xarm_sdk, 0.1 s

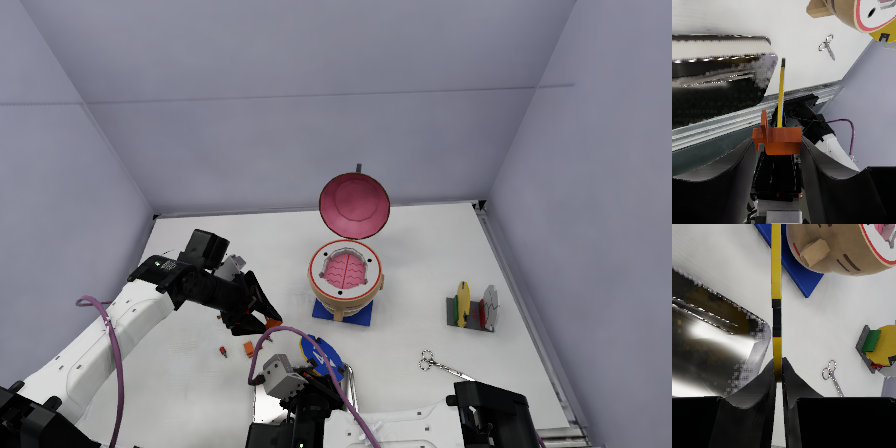R 165 -29 142, 86 -1 -51, 37 -68 63, 5. L 262 88 214, 11 -60 -79, 42 -70 58, 37. Camera -46 -53 878, 65 -1 -76, -4 -100 -2
right.set_servo_cartesian([164.6, -28.9, 142.1, 128.8, -35.8, 64.4])
right.set_gripper_position(48)
left.set_servo_cartesian([262.3, 87.9, 213.6, 143.7, 10.3, 23.6])
left.set_gripper_position(361)

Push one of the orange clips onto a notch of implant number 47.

right.set_servo_cartesian([164.6, -28.6, 142.0, 128.8, -35.9, 64.4])
right.set_gripper_position(0)
left.set_servo_cartesian([311.7, 25.9, 157.4, 137.1, 10.3, 19.1])
left.set_gripper_position(0)
